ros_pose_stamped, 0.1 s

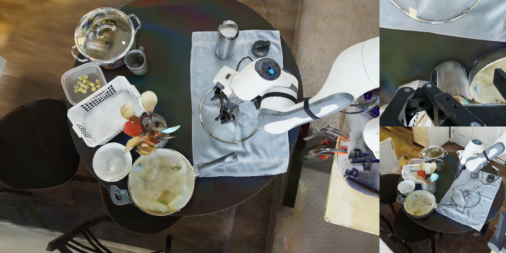R 650 93 261, 29 16 -94, -43 90 2, 72. Camera 667 400 1383, 5 -19 -98, -97 -26 0
pose: {position: {x: 0.6498, y: 0.0928, z: 0.2609}, orientation: {x: -0.216, y: 0.962, z: 0.045, w: 0.162}}
gripper: {position: 0.0718}

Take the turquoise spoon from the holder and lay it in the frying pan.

pose: {position: {x: 0.6931, y: 0.1275, z: 0.3058}, orientation: {x: -0.239, y: 0.963, z: 0.046, w: 0.115}}
